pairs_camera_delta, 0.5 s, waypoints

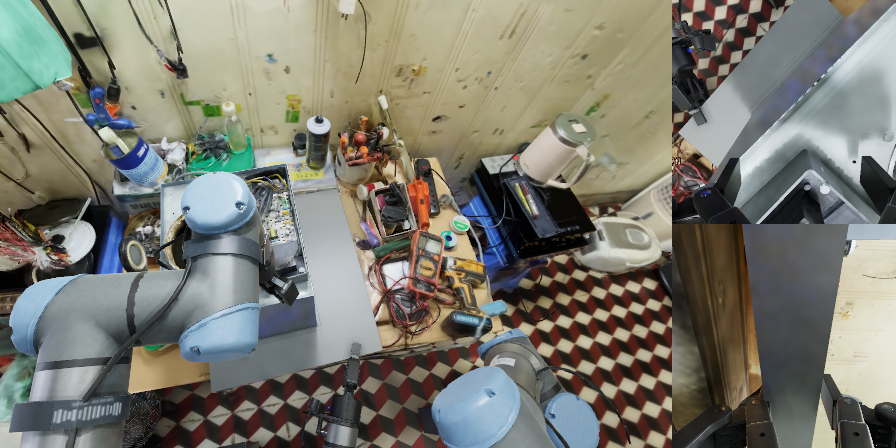R 51 325 891, 19 -87 46, 3 -47 -88, 38. L -135 117 646, -2 47 88, -85 -47 23, 87. Camera 979, 9 -48 -87

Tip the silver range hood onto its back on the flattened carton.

R: position x=+9 y=-3 z=-8 rotation rx=+0.8 ry=+1.9 rz=-1.2 grip=-37 | L: position x=+1 y=+2 z=-5 rotation rx=+0.3 ry=+0.3 rz=-0.1
